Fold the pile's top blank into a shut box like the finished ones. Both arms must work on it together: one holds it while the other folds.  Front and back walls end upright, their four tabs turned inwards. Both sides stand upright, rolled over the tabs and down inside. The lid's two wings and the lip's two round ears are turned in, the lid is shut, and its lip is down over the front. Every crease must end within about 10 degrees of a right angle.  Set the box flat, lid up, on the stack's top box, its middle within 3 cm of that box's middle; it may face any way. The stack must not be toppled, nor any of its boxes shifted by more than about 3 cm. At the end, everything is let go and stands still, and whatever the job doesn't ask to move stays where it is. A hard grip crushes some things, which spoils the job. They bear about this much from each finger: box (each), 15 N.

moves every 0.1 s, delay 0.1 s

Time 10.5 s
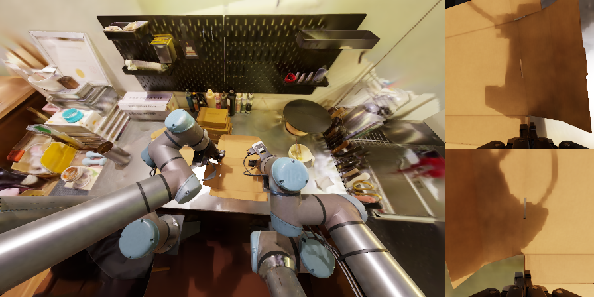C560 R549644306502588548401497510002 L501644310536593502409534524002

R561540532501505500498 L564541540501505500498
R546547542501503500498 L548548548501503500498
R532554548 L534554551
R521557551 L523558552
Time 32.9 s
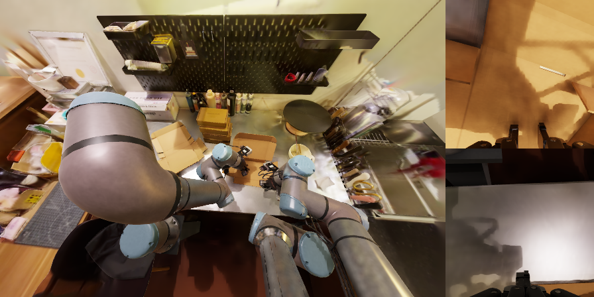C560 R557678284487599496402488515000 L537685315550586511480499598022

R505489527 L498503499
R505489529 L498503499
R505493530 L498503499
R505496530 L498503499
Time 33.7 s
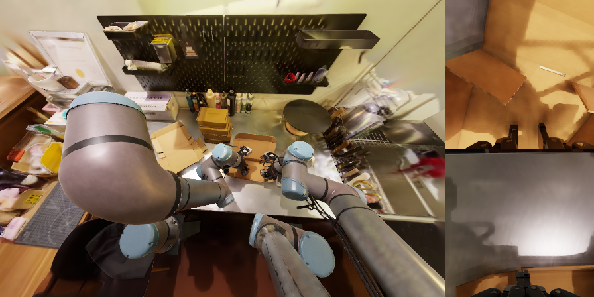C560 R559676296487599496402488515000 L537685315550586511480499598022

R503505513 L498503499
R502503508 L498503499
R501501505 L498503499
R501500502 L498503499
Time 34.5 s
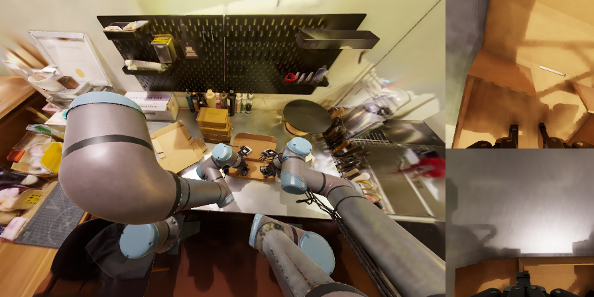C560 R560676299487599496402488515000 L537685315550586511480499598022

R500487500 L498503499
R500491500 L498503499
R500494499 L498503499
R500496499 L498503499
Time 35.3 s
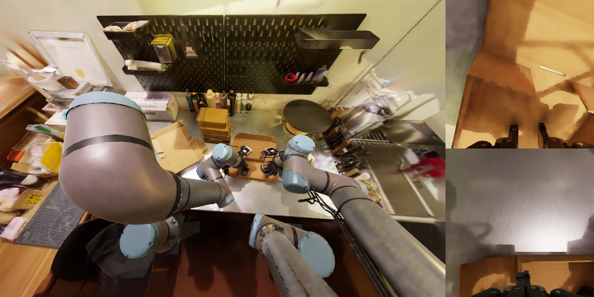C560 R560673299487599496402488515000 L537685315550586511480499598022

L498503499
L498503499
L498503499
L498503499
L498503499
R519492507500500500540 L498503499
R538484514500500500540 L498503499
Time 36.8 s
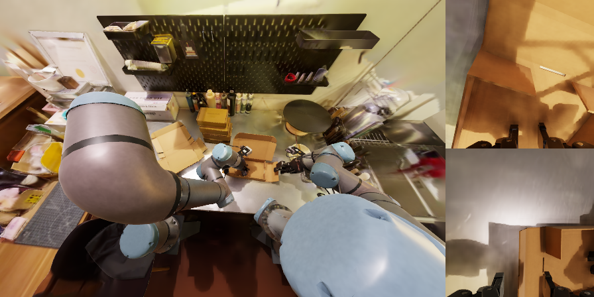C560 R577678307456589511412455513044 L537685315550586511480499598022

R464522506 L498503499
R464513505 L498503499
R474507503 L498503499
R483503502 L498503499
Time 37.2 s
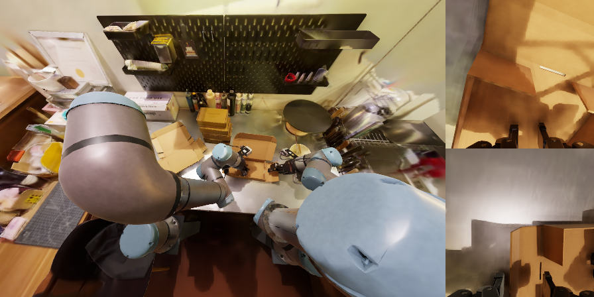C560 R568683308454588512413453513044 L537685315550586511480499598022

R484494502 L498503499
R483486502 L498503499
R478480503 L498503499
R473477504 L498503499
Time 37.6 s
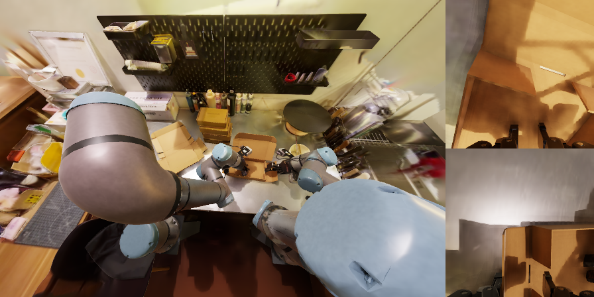C560 R564681309454588512413453513044 L537685315550586511480499598022

R473481504 L498503499
R475485503 L498503499
R481491502 L498503499
R487494502 L498503499
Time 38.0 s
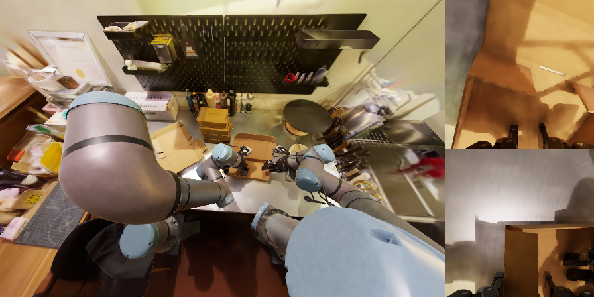C560 R559677310454588512413453513044 L537685315550586511480499598022

R493497501 L498503499
R496498501 L498503499
R502483500503501496500 L498503499
R507468498506503492500 L498503499
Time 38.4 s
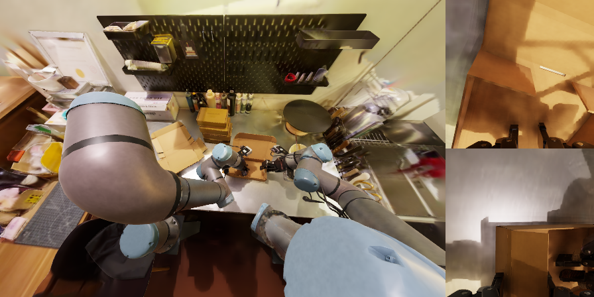C560 R558676310455588513412453513044 L537685315550586511480499598022

R516463496506503488500 L498503499
R525464493506503485500 L498503499
R529475492504503486500 L498503499
R531486492502502487500 L498503499
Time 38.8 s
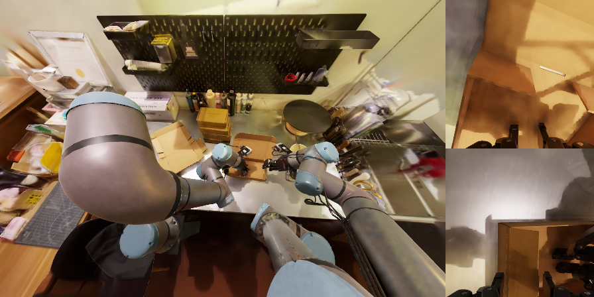C560 R562668309464591518409461513044 L537685315550586511480499598022

R524493494500501491500 L498503499
R516498496500501494500 L498503499
R504508498499500493500 L498503499
R494516499499500491500 L498503499
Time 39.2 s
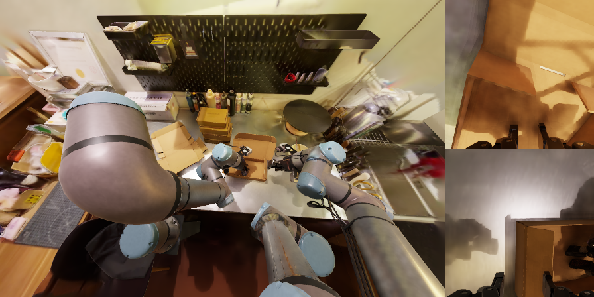C560 R567667308472594518406469514044 L537685315550586511480499598022

R485523499498500487500 L498503499
R477527499497500483500 L498503499
R477529498496500479500 L498503499
R478530498496500475500 L498503499
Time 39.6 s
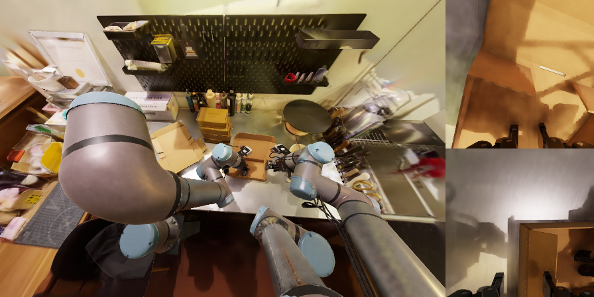C560 R563673307484597516403482514044 L537685315550586511480499598022

R486529497497500479500 L498503499
R493528497498500483500 L498503499
R498523497499500489500 L498503499
R501519497499500493500 L498503499
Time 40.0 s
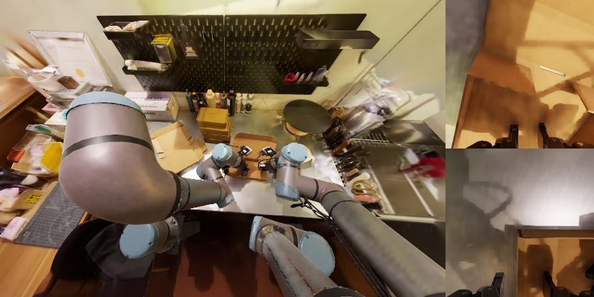C560 R561679307499599514401497515044 L537685315550586511480499598022

R502513498500500496460 L498503499
R501509498500500498460 L498503499
R501505499500500499460 L498503499
R500503499 L498503499
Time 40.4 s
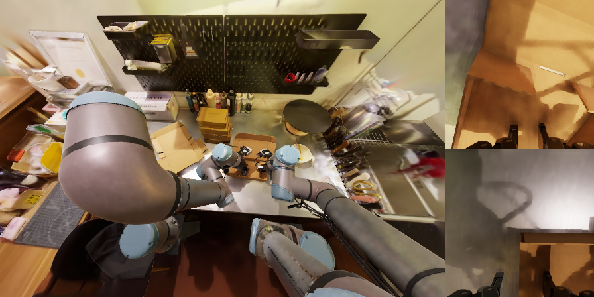C560 R561681307502599514401500515024 L537685315550586511480499598022

R500502499499500500469 L498503499
R500501499499500500484 L498503499
R500501499499500500491 L498503499
R500501499499500500491 L498503499
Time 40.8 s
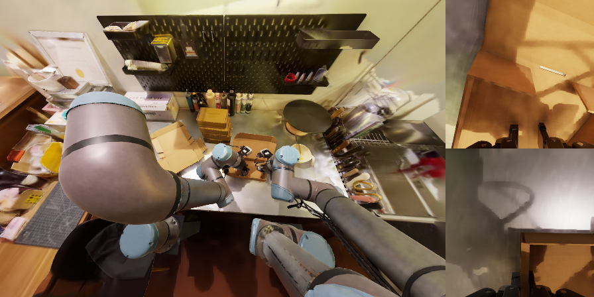C560 R561682307502599514401500515009 L537685315550586511480499598022

R500501499500500500491 L498503499
L498503499
L498503499
L498503499
L498503499
L498503499
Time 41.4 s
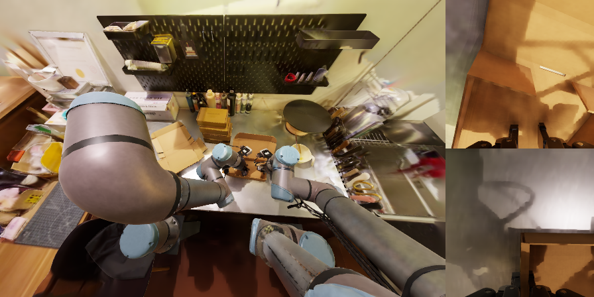C560 R561682307502599515401500515009 L537685315550586511480499598022

L498503499
L498503499
L498503499
L498503499
L498503499
L498503499
L498503499
L498503499
L498503499
L498503499
L498503499
L498503499
L498490499
L497478499
L492459500
L489440502
L481439501506511501478
L474444500511521502478
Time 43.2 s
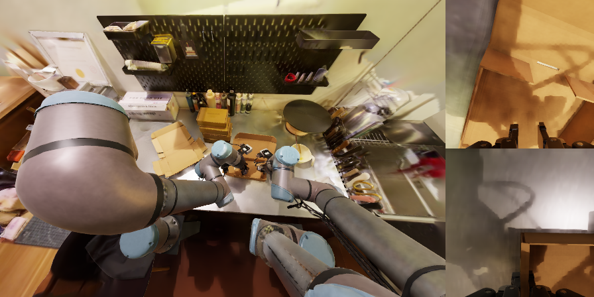C560 R561682307502599515401500515009 L534676315548587510480499598022

L469457498519536504478
L464469496525547506490
L461479494529555508493
L460485493531559508500
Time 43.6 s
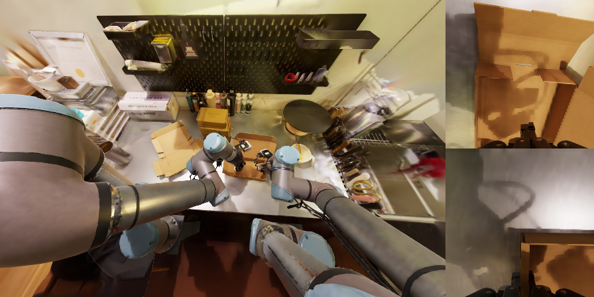C560 R561682307502599515401500515009 L527666314548587509511483598001

L459489493533562509500
L458491493533563509500
L458492493534563509500
L458492493534563509500
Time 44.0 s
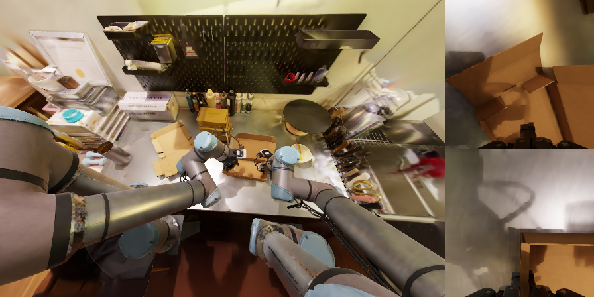C560 R561682307502599515401500515009 L517664313546588509559462571001

L458492493534563509500
L457492493534563509500
L462493494529556508500
L467494495525548507500
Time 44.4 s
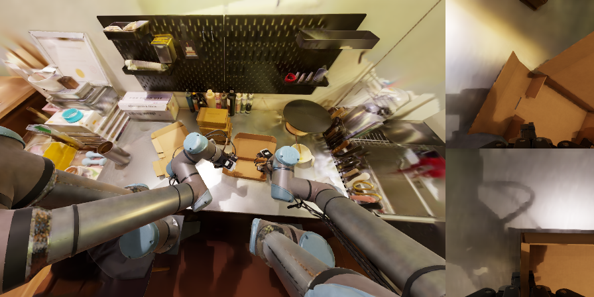C560 R561682307502599515401500515009 L507662311544589510587455519001

L477495496518534505500
L485497497511521503500
L492497498506512501500
L496498500503505500500
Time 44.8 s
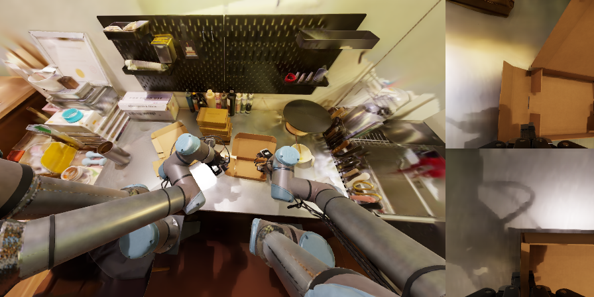C560 R561682307502599515401500515009 L502661310543589511590458488001

L498498500
hold
hold
hold
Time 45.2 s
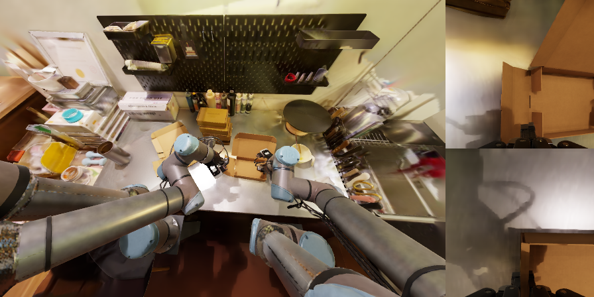C560 R561682307502599515401500515009 L502661310544589511590458486001

hold
hold
hold
hold
hold
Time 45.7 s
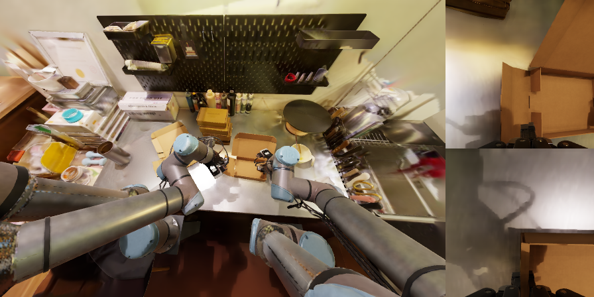C560 R561682307502599515401500515009 L502661310544589511589457487001

L497512514495503499540
L493524528491505498540
L495539530489506497540
L498551528489506497540
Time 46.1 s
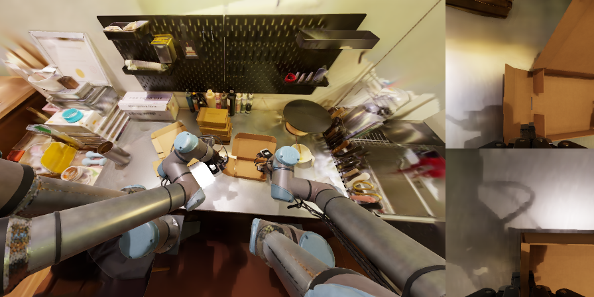C560 R561682307502599515401500515009 L501664313545589506589456487016

L504557518492505497529
L510560510495503498513
L523547502497502499500
L534534497
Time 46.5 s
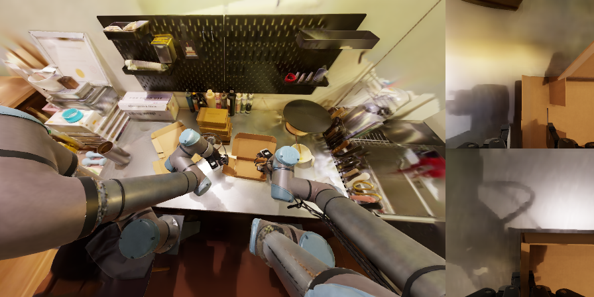C560 R561682307502599515401500515009 L503679318547588498587453487045

L535521495
L534511495
L524506497
L516503498
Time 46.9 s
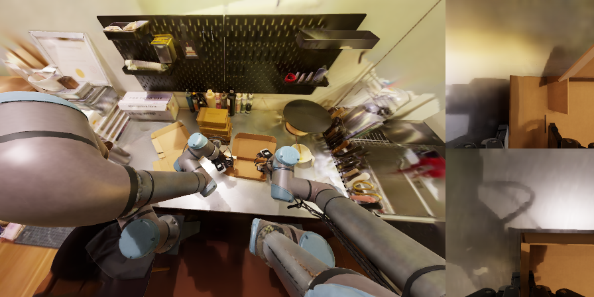C560 R561682307502599515401500515009 L510683317547588498587453487045

L514494498
L516486498
L521481497
L526477496
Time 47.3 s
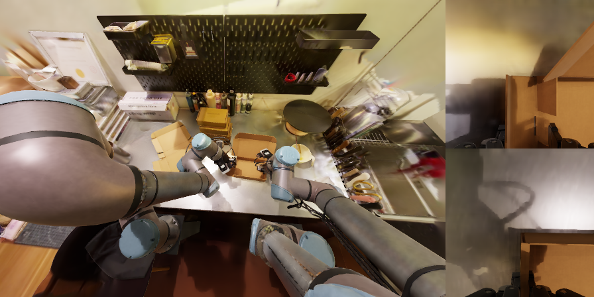C560 R561682307502599515401500515009 L513681316547588498587453487045

L526481496
L525485496
L519491498
L513494499
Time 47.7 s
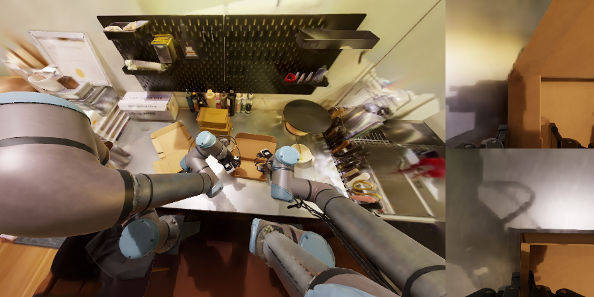C560 R561682307502599515401500515009 L519677315547588498587453487045

L507497499
L504498500
L498484500504499503500
L493468500507497505500
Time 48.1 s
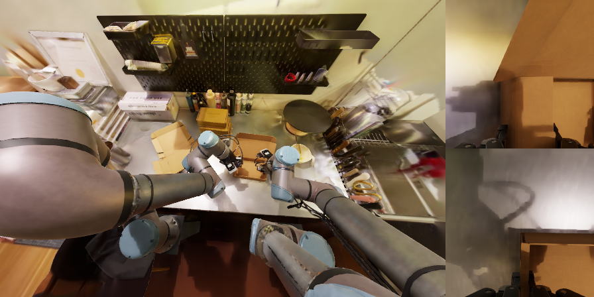C560 R561682307502599515401500515009 L521676315547588498587453487045

L483463501509497509500
L474464501510497512500
L469476502508498513500
L467487502506498513500
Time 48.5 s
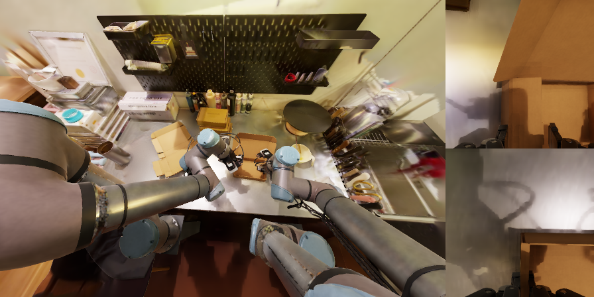C560 R561682307502599515401500515009 L517667315540592505591461486045

L475495501504499509500
L483499501502500506500
L495509498502500507500
L504517496502500509500
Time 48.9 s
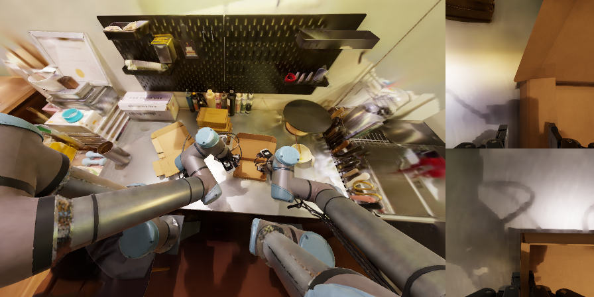C560 R561682307502599515401500515009 L511666316532594509594469486045

L513523494502500514500
L520527493503500518500
L521529493503500522500
L520530492504500525500
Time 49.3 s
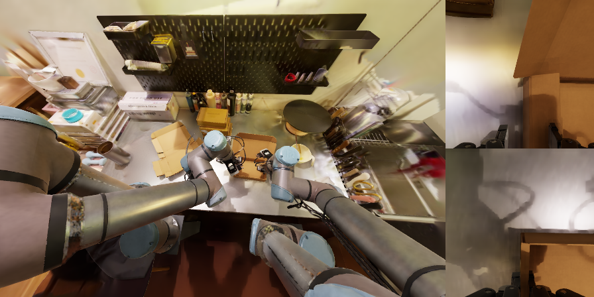C560 R561682307502599515401500515009 L515672314519598511597482485045

L512529494504501521500
L506528496503501517500
L500523498502501511500
L498519499501500507500
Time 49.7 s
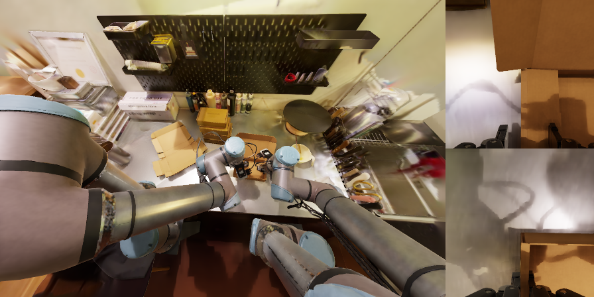C560 R561682307502599515401500515009 L517679313504599513599498485045

L497513500501500504460
L498509500500500502460
L499505500500500501460
L499503500
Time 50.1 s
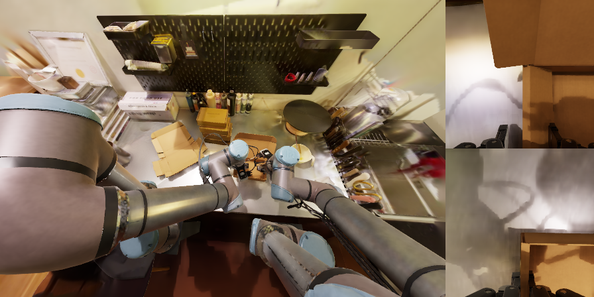C560 R561682307502599515401500515009 L517681313502599513599500485029

L499502500500500500471
L499502500500500500487
L499502500500500500492
L499502500500500500492
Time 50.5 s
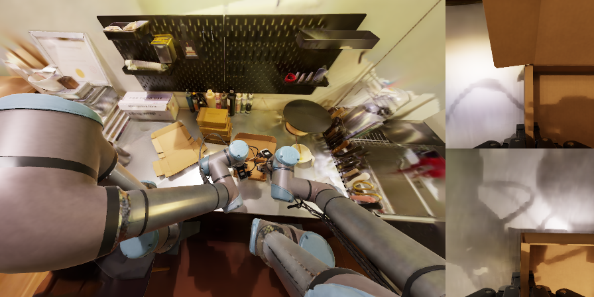C560 R561682307502599515401500515009 L517681313502599514599500485009

L499502500500500500492
hold
hold
L499501499
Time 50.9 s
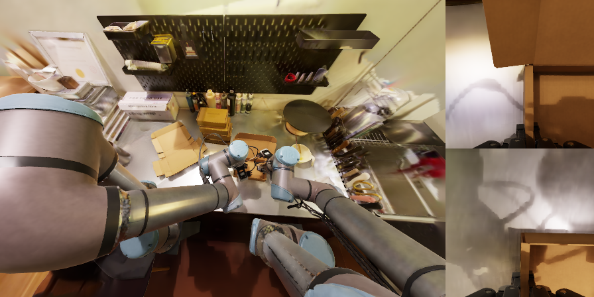C560 R561682307502599515401500515009 L517681313503599514599499485009

L498501499
L498501499
L498501499
L498501499
L498501499
L498501499
L498501499
L498501499
L498501499
L498501499
L498501499
L498501499
L498501499
L498501499
L498501499500500501516
L498501499500500501516
L498501499500500501516
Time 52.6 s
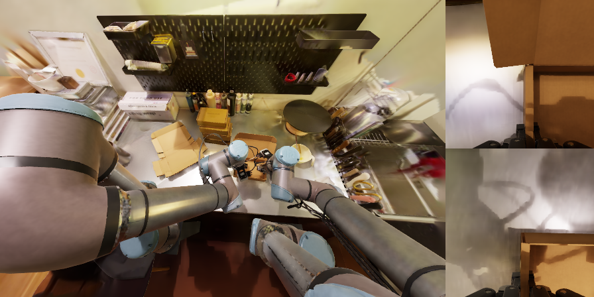C560 R561682307502599515401500515009 L517681313503599514599499485009

L498501499500500501516
L500501500500500500505
hold
hold
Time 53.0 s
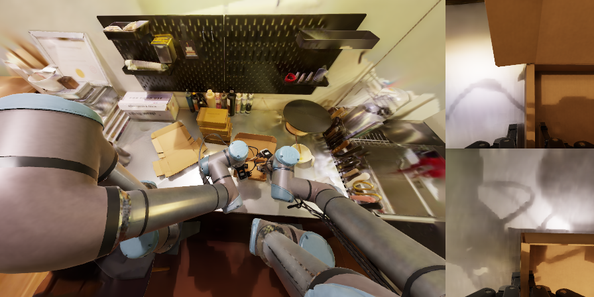C560 R561682307502599514401500515009 L517682313502599514599500485025

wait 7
L500484500
L499468500
L495461510496501492476
L491459519493502484476
L484467533488503472476
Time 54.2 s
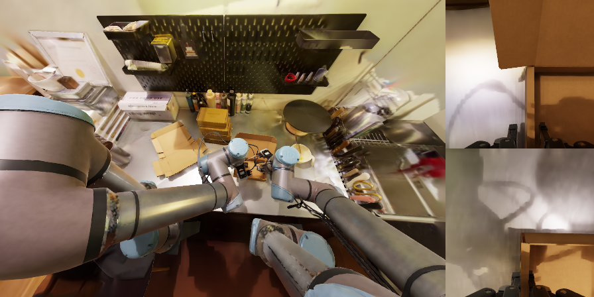C560 R561682307502599514401500515009 L516674315508599511599494485017

L479475543484504462490
L474482551481505456491
L472486555480505452500
L476493557482505454500
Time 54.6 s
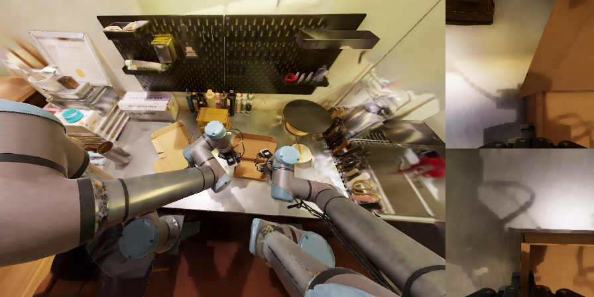C560 R561682307502599514401500515009 L510670325540592494590460485001

L482497557484504457500
L496502548489503466500
L509507537493501476500
L516506523496501485500
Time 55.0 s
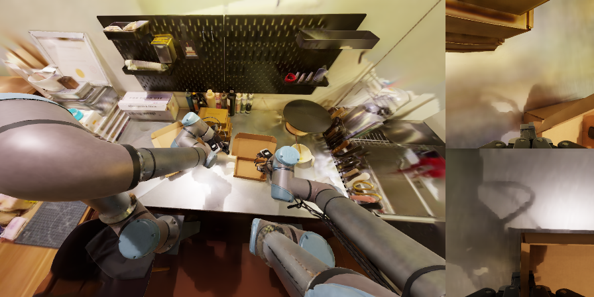C560 R561682307502599514401500515009 L508671336563576484575435489001

L519503511498500492500
L515501505499500496500
L511500502
L509495494
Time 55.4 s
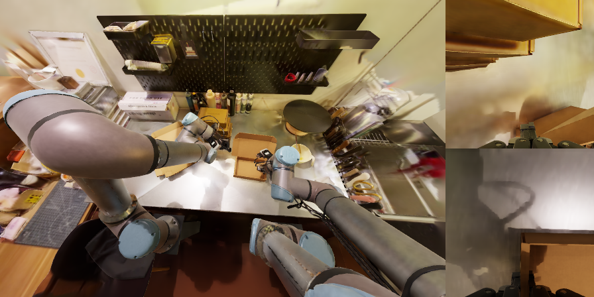C560 R561682307502599514401500515009 L512672339568571482570430490001

L508491489500500501500
L509487484501500504500
L510485481502500507500
L513485480502500510500
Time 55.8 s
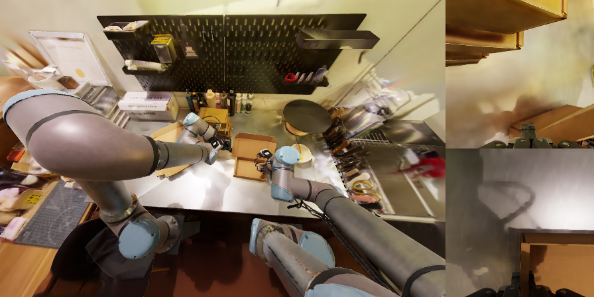C560 R561682307502599514401500515009 L514669336567573483572432489001

L516486481502500512500
L515489484502500511500
L514491487502500510500
L510493492501500507500
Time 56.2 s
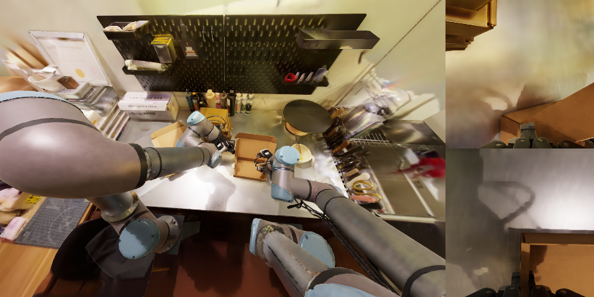C560 R561682307502599514401500515009 L517667332560578484578438489001

L507494495501500505500
L505496498
L503497499
L495493505501500502500
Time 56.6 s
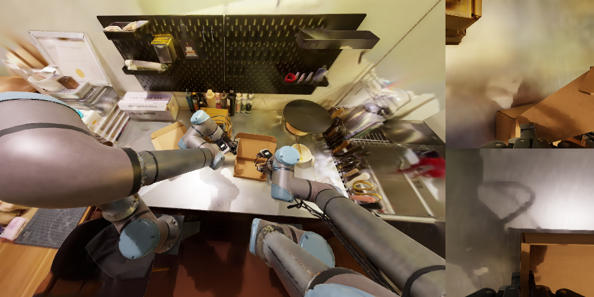C560 R561682307502599514401500515009 L518666331557581484580441488001

L486488510501500504500
L475485524503500514500
L466484536504500524500
L466482544505500530500
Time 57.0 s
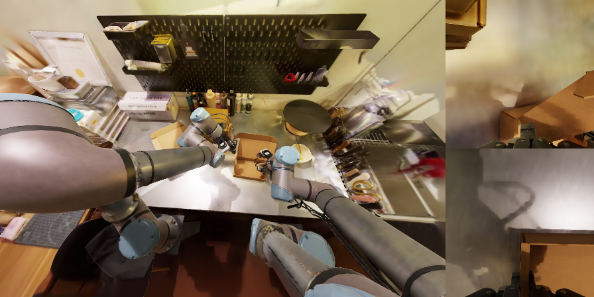C560 R561682307502599514401500515009 L515664334551584485584447488001

L469479549505500532500
L483473546504500524500
L496468542503501516500
L504470534502501509500
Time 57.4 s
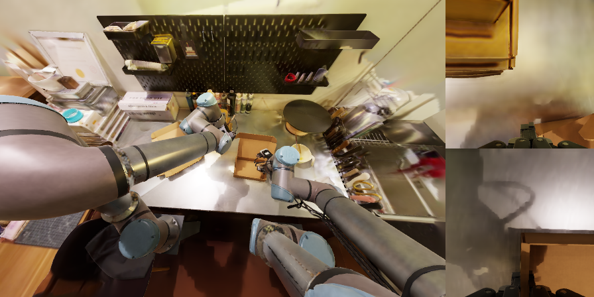C560 R561682307502599514401500515009 L509658346529595489594469486001

L509474527501501505500
L507482519
L505489512
L507494505
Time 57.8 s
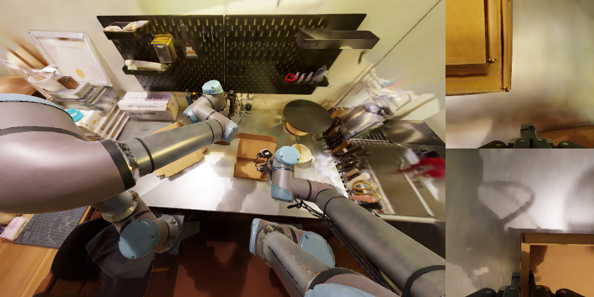C560 R561682307502599514401500515009 L510653351526596489595472485001

L510496500
L510496492
L509496485
L508495481
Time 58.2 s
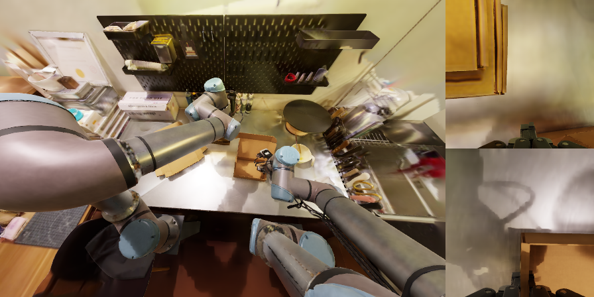C560 R561682307502599514401500515009 L512652351526596489595473485001

L507493477
L512494479
L517495481
L518497488
